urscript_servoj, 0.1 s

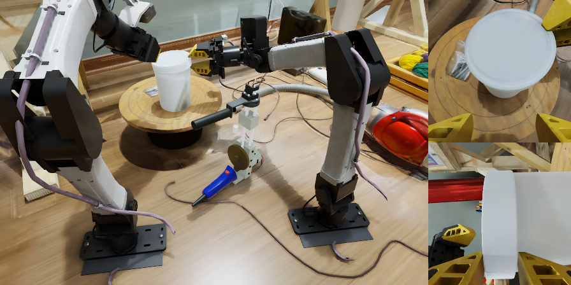R joints 23 100 74 13 -59 81, 373 55 292, 12 99 -10, -4 -10 -99, 24. L joints -4 78 99 -72 22 23, 312 177 342, 57 -41 -71, -58 -82 1, 46. Camera -339 86 615, 74 -10 -67, -13 -99 0
servoj([0.4078, 1.7371, 1.2949, 0.2303, -1.0280, 1.4071]) # right
rq_move(190) # right
servoj([-0.0755, 1.3598, 1.7268, -1.2500, 0.3824, 0.4033]) # left
rq_move(130) # left

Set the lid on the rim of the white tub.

servoj([0.4077, 1.7354, 1.3010, 0.2218, -1.0280, 1.4071]) # right
rq_move(150) # right
rq_move(128) # left
